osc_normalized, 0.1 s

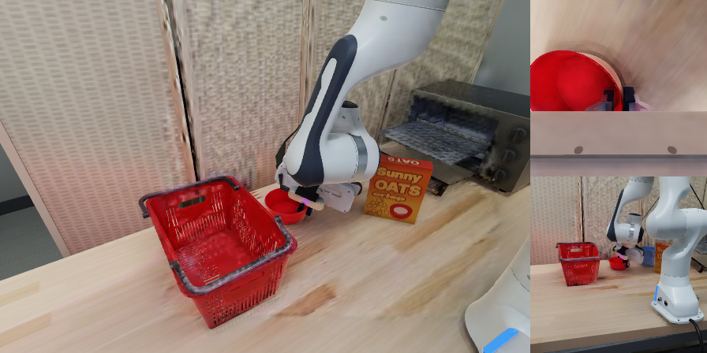R 449 76 33, 17 9 -98, -85 -49 -19, 11. Camera 6 478 502, 72 -45 -53, -54 -84 -2

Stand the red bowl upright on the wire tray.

[0.000, 0.000, 0.000, 0.000, 0.000, 0.000, 0.80]
